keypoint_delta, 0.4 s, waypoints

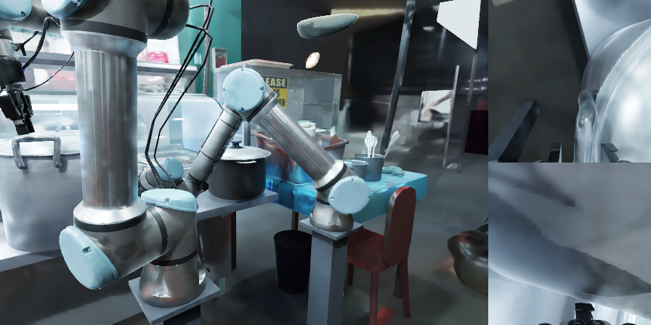R -436 317 1008, -70 41 58, -41 -90 15, 0. L -568 62 728, 16 99 6, -33 -1 94, 36. Camera 429, 0 20 98, 100 0 0

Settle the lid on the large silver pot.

R512478506501500499501500499 L493474495502500496500500505
